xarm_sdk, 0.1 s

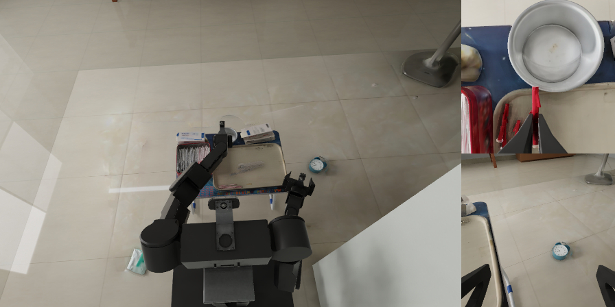R 388 -371 86, 88 -38 -30, -40 -92 0, 99. L 613 10 82, 46 -1 -89, -3 -100 -1, 5. Camera -197 -27 1294, 52 0 -85, -4 -100 -2
right.set_servo_cartesian([387.9, -371.4, 86.4, -179.2, -72.7, -24.2])
right.set_gripper_position(843)
left.set_servo_cartesian([613.0, 10.5, 81.6, -179.4, -27.2, -2.2])
left.set_gripper_position(41)

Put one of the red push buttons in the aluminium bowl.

right.set_servo_cartesian([387.8, -371.2, 86.4, -179.3, -72.7, -24.2])
right.set_gripper_position(842)
left.set_servo_cartesian([640.8, -1.8, 85.8, -181.0, -30.0, -6.3])
left.set_gripper_position(0)
